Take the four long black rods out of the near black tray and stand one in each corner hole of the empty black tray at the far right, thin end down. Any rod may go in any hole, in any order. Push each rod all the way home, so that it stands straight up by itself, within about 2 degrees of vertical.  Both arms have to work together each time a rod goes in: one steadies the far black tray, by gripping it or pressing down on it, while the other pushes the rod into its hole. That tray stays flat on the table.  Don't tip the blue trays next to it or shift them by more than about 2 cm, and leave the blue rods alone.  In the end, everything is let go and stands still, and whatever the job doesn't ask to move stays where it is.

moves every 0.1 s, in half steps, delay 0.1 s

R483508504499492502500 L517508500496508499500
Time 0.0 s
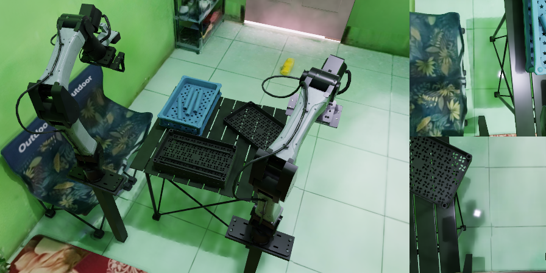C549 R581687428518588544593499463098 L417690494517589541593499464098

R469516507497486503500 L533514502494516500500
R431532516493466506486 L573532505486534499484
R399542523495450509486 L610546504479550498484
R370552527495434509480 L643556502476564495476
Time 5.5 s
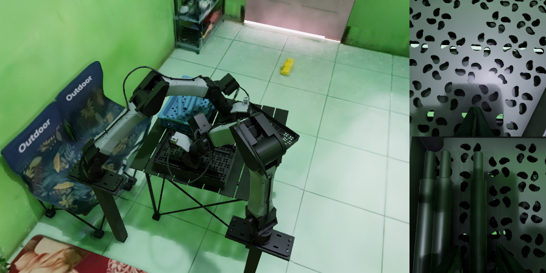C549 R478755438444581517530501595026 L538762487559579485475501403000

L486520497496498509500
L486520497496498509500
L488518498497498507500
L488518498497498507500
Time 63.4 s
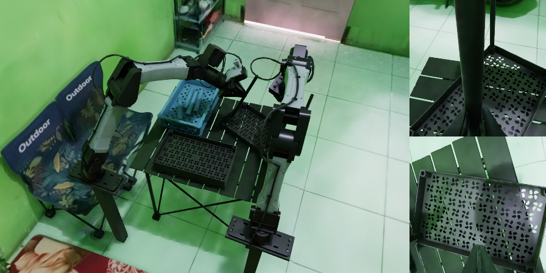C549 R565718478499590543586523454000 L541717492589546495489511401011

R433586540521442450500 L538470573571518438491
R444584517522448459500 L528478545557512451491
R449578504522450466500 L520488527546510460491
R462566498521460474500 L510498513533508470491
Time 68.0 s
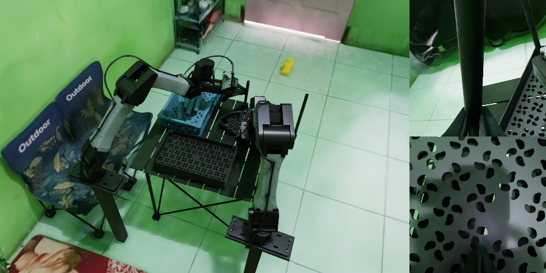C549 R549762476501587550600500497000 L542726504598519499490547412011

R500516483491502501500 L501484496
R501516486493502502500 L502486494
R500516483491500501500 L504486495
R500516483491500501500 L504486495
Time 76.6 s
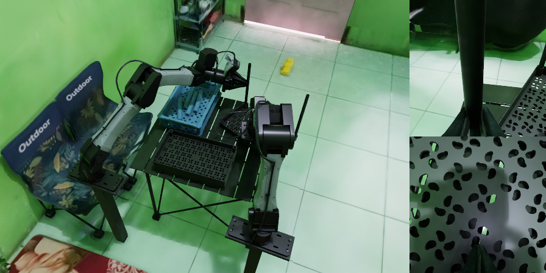C549 R549762477502586550600499496000 L545728518597521490489502401010

R499512485493500502500 L497498501493500502491
R499512485493500502500
R499512485493500502500
R499512487493500502500
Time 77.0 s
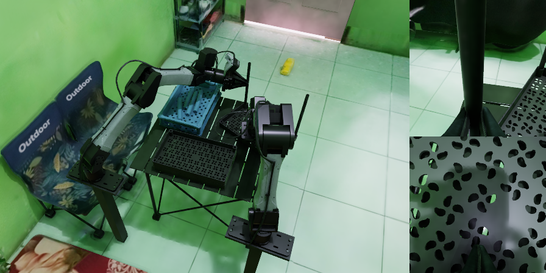C549 R549762477502586550600500497000 L544728518597521490490499400010

R499512487493500502500
R499512485493500502500
R499512485493500502500 L500500496
R499512487493500502500 L500500496
R499512485493500502500 L501494498501502498536
R501512486493500502500 L502490501501500496536
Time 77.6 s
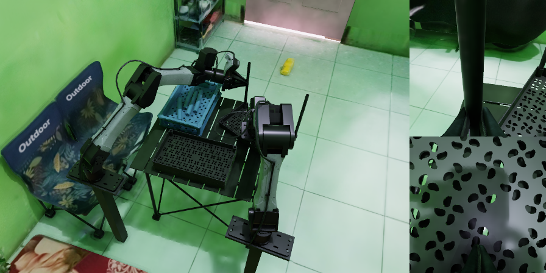C549 R549762477502586550600500497000 L544728518597521489490497401019

R501512486493500502500 L502488505506500496526
R499512487493500502500 L505478510514496492500
R497512486493500502500 L488466515516496491500
R499512487493500502500 L473456520519496490500
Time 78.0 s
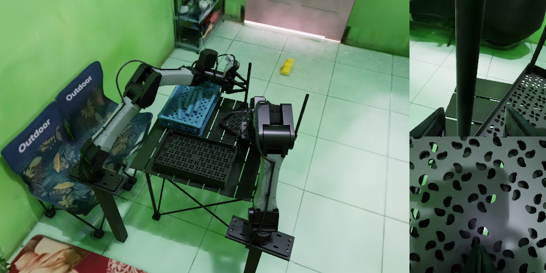C549 R549762477502586550600500497000 L544731516596523486488491401045

R499512485493500502500 L442442516516494493500
R499512485493500502500 L418416518517494494500
R499512485493500502500 L422394485511492504500
R499512485493500502500 L439384453508492514500
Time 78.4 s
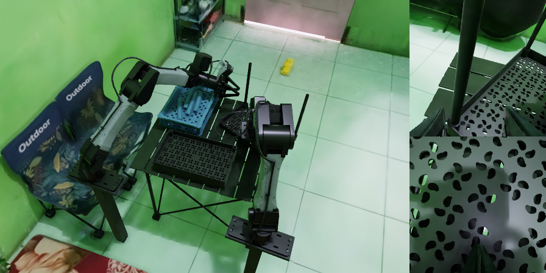C549 R549762477502586550600500497000 L532735517594530486492479402045

R499512485493500502500 L450412401501492535492
R499512485493500502500 L456454369495492552492
R499512485493500502500 L450492348498494566489
R499512485493500502500 L438514345502494574494
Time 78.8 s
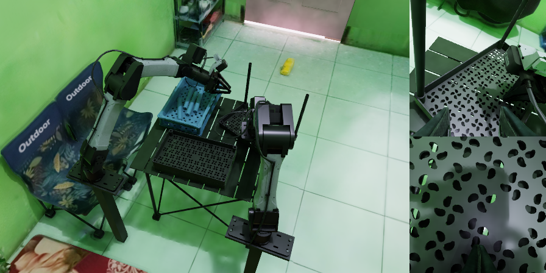C549 R549762477502586550600500497000 L525726497586548482498467406035

R499512485493500502500 L422522352511498577492
R499512485493500502500 L410520360520502576495
R499512485493500502500 L402514365529512574492
R499512485493500502500 L395514367536518572494
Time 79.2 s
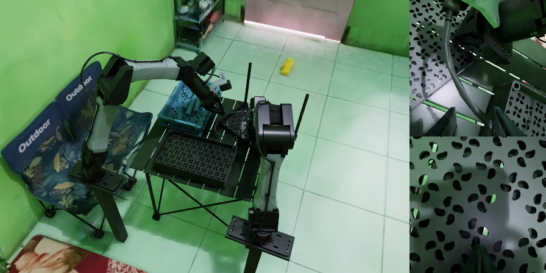C549 R549762477502586550600500497000 L515731470560577476509464407025

R499512485493500502500 L392512370542528570493
R499512485493500502500 L386512374547536567500
R499512485493500502500 L385510382550546564500
R499512485493500502500 L382508390552552561500
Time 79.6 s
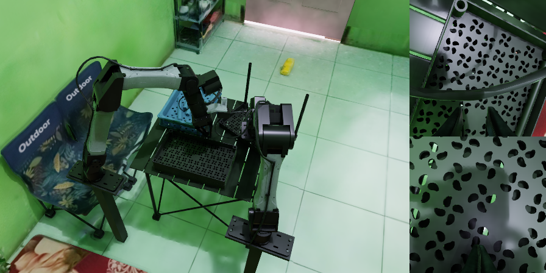C549 R549762477502586550600500497000 L501734444523595478503477403019

R499512487493500502500 L389504405550556554500
R499512487493500502500 L394500420548558549500
R499512485493500502500 L416516450542550536500
R499512485493500502500 L434534472537542525500
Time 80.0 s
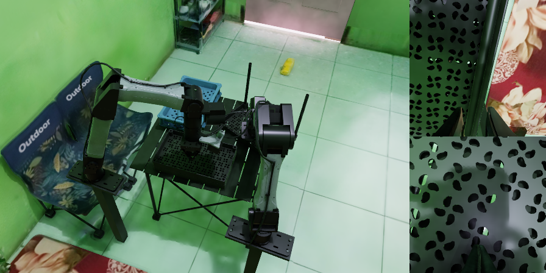C549 R549762477502586550600500497000 L487737424491599491481489402019

R499512485493500502500 L459544501527530513500
R499512485493500502500 L482542519523522502500
R499512485493500502500 L505524526517516494500
R499512485493500502500 L515512523514514491500
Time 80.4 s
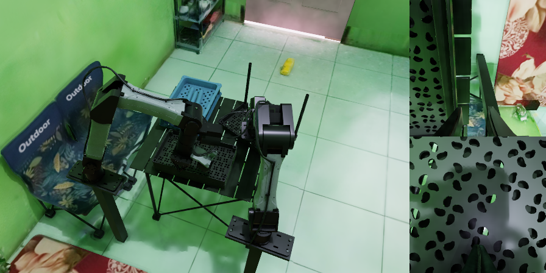C549 R549762477502586550600500497000 L479744421481598498474493404019

R499512485493500502500 L517504522513514490500
R499512485493500502500 L514502520513514490500
R499512487493500502500 L512502520512514492500
R499512487493500502500 L512502520512514492500
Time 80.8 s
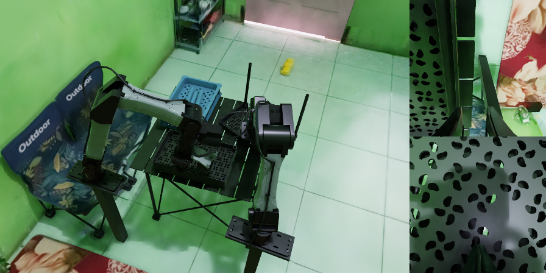C549 R549762477502586550600500497000 L480744422482598500473495404019

R499512485493500502500 L510500519511510494500
R499512485493500502500 L506498513508508495500
R499512485493500502500 L503496508504504495500
R499512487493500502500 L500496504
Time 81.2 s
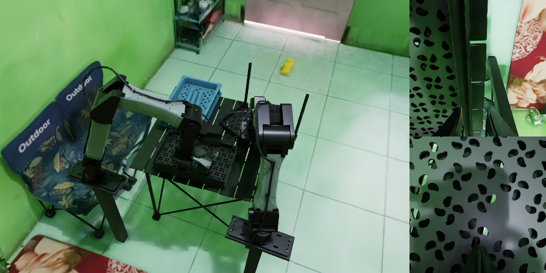C549 R549762477502586550600500497000 L481745424484599505468499405019

R499512485493500502500 L502494501
R499512485493500502500 L501492498
R499512485493500502500 L501490498
R499512485493500502500 L501492498
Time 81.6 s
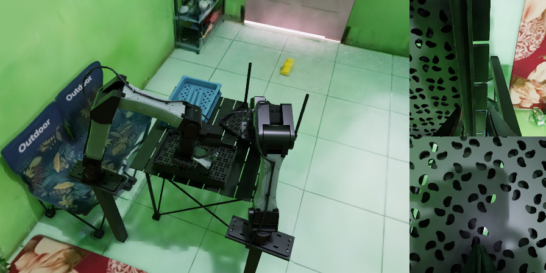C549 R549762477502586550600500497000 L482745424485599505468500405019

R499512487493500502500 L499494497
R499512485493500502500
R499512485493500502500
R499512485493500502500
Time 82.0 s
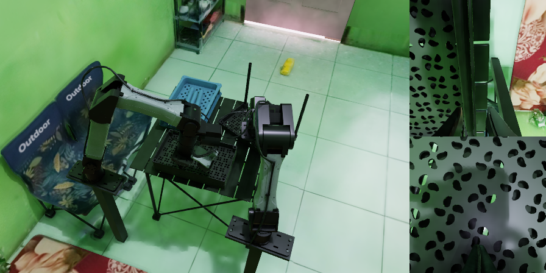C549 R549762477502586550600500497000 L482744424486599505468500405019

R499512487493500502500 L500516500
R499512485493500502500 L500532500
R499512485493500502500 L500542500
R499512485493500502500 L504546500
R499512485493500502500 L509536499
R499512485493500502500 L511528500
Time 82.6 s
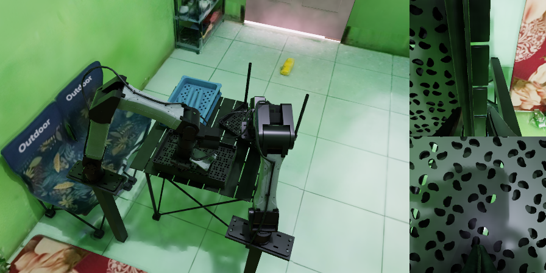C549 R549762477502586550600500497000 L481749424486599505468500405019

R499512485493500502500 L509522499499498502490
R499512485493500502500 L504520500499498502490
R499512485493500502500 L501520498500498504493
R499512485493500502500 L501522498
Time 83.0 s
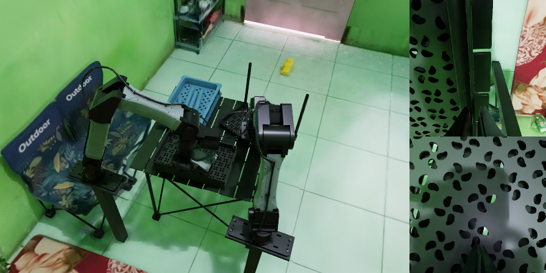C549 R549762477502586550600500497000 L482749424488599505468501405007

R499514485493500502500 L501526498
R499512487493500502500 L500530500
R499512487493500502500 L498530499
R499512485493500502500 L498526499
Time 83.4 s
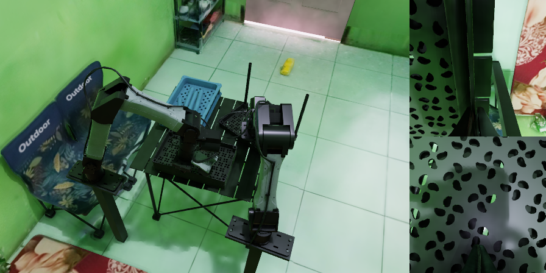C549 R549762477502586550600500497000 L482752424486599505468500405004

R501512486493500502500 L500524500
R499512485493500502500 L502524501
R499512487493500502500 L500520500
R499512487493500502500 L500518500
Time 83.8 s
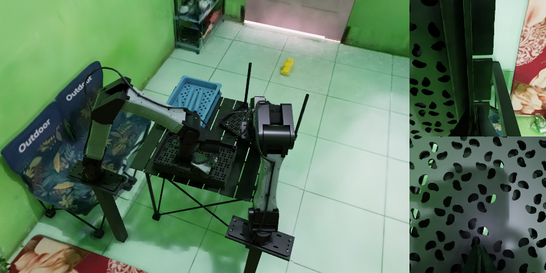C549 R549762477502586550600500497000 L482753424486599505468500405004

R499512485493500502500 L500516500499500502506
R499512485493500502500 L500514500499500502506
R499512487493500502500 L500514500499500502514
R499512485493500502500 L502512501501500503511
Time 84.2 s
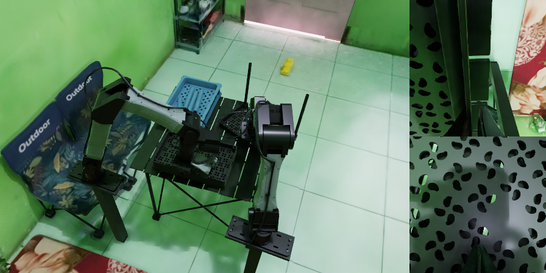C549 R549762477502586550600500497000 L481753423486599503468499405013

R499512485493500502500 L503510503502500501518
R499512487493500502500 L503510508504500500513
R499512487493500502500 L505508508504500500515
R499512485493500502500 L505508510506500500509
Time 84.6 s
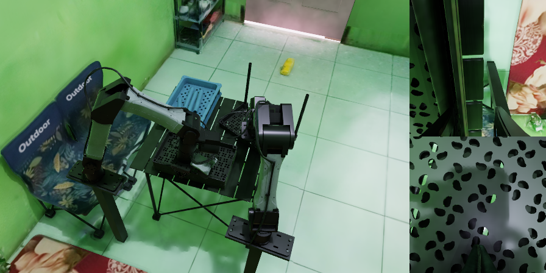C549 R549762477502586550600500497000 L481753422485599502468497405034

R499512485493500502500 L505490510506500500505
R499512485493500502500 L506472511
R499512485493500502500 L513446511
R499512485493500502500 L517422511
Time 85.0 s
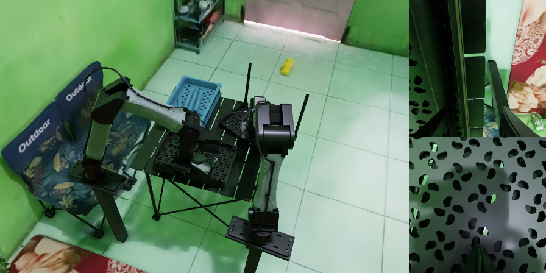C549 R549762477502586550600500497000 L482751423485599503468498405038

R499512485493500502500 L536442523506500507493
R499512485493500502500 L545472533507500516493
R499512485493500502500 L541506537507500522495
R499512485493500502500 L525522535506502524500
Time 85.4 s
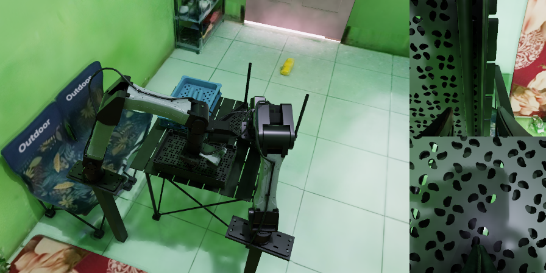C549 R549762477502586550600500497000 L492744426486599505470500405032

R499512485493500502500 L501510524504504517500
R499512485493500502500 L494496515503504510500
R499512485493500502500 L492490510502504505500
R499512487493500502500 L496490509
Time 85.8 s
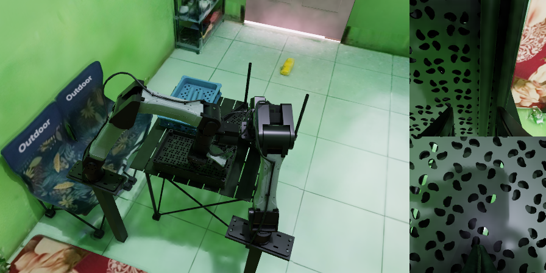C549 R549762477502586550600500497000 L493746428480598506469499405032

R499512485493500502500 L499492508
R499512485493500502500 L499492508
R499512485493500502500 L500494506
R499512487493500502500 L498498506
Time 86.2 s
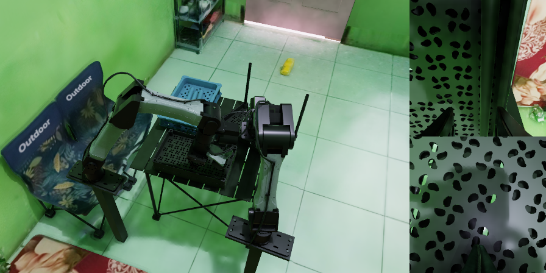C549 R549762477502586550600500497000 L493745428480598506468500405032

R499512487493500502500
R499512485493500502500
R499512485493500502500
R499512485493500502500
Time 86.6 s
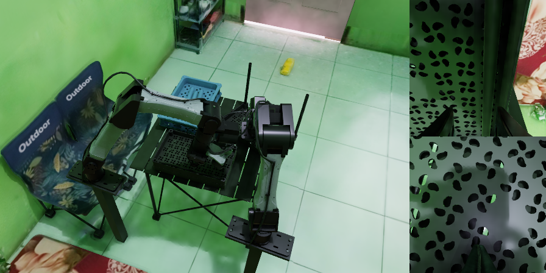C549 R549762477502586550600500497000 L492745429479598507468500405032

R499512485493500502500
R499514485493500502500
R499512485493500502500 L491502495500498500495
R499512485493500502500 L480502490499498497495
R499512485493500502500 L459502480498498493488
R499512485493500502500 L441498471496498488491
R499512485493500502500 L453482471497498480495
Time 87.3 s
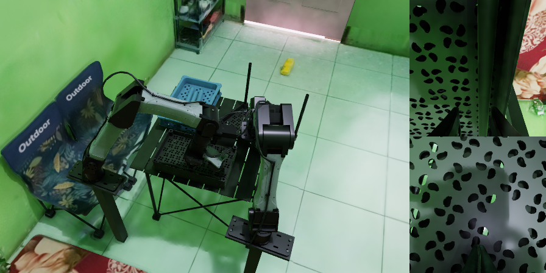C549 R549762477502586550600500497000 L485748429474596507468498405019

R499512485493500502500 L477476470497498475500
R499512487493500502500 L501482475495498479500
R499512485493500502500 L505492481495498485500
R499512487493500502500 L506496485495496490500
